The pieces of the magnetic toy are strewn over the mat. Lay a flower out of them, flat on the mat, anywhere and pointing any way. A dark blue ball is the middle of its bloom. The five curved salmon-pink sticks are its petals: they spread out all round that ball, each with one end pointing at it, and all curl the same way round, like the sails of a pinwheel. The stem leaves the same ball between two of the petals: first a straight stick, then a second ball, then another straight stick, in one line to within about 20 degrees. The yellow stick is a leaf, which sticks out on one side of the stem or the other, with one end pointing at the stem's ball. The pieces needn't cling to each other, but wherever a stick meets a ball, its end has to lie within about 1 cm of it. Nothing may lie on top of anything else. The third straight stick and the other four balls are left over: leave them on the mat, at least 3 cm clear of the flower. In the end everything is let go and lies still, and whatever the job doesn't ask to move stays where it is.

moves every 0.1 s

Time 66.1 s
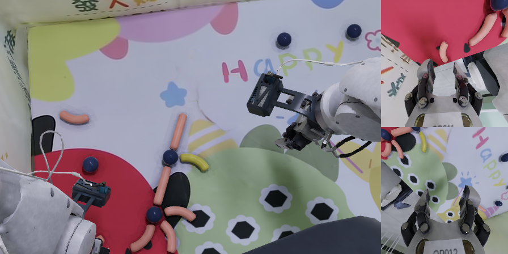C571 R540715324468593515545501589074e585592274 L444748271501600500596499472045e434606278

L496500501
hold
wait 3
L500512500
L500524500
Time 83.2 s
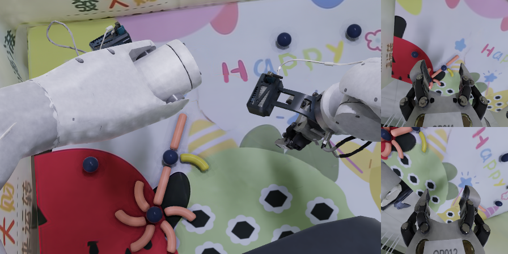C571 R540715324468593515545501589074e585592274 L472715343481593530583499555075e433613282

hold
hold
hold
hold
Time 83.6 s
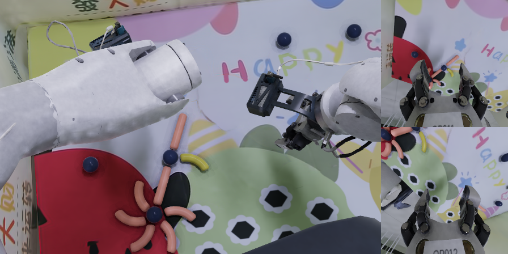C571 R540715324468593515545501589074e585592274 L472715343481593530583499555075e433613282

done
